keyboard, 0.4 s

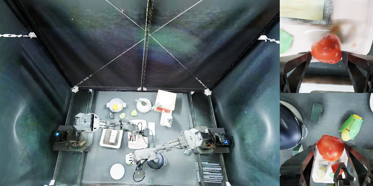R 26 1145 87, 3 100 -1, -100 2 -6, 48. L -21 1218 247, -4 100 -3, -3 -3 -100, 49. Camera 1259, 3 89 45, 100 -3 0

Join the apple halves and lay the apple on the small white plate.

R> a1 s4 k1 j1 x7 L> d2 r8 s1 x7
